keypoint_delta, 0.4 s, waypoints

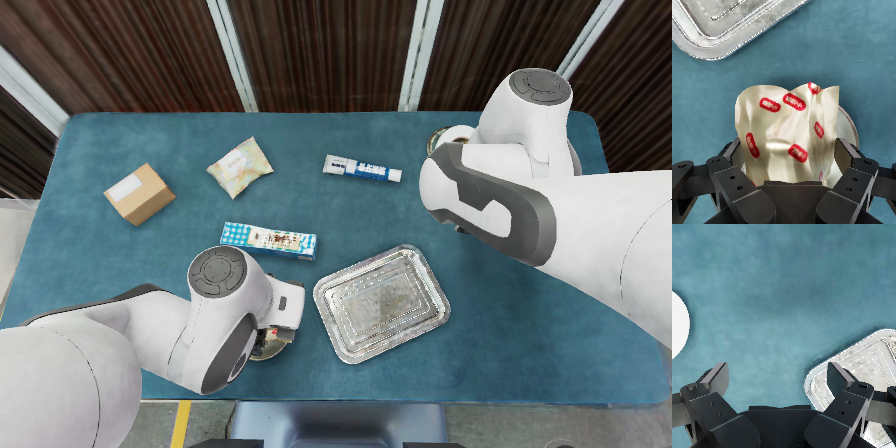R 227 692 323, 0 100 0, -16 0 -99, 85. L -150 784 125, 0 100 -1, -15 -1 -99, 80. Camera 834, -2 92 38, 100 2 0

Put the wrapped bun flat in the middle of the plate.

R500500499500500507501502498 L493516491500502502500499502
